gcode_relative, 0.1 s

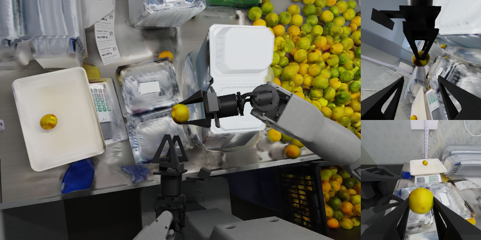R 437 148 242, -4 90 -43, 100 5 0, 48. L 371 180 223, 99 -10 6, 1 -44 -90, 75. Base. Camera 328 297 901, 13 -21 -97, -9 -98 20

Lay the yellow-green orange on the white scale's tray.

T1 G91 G1 X0.7 Y2.3 Z-0.1 A0.1 B0.1 C0.0 S43.1
T2 G91 G1 X0.0 Y-1.1 Z0.9 A0.5 B-0.3 C-0.2 S75.3
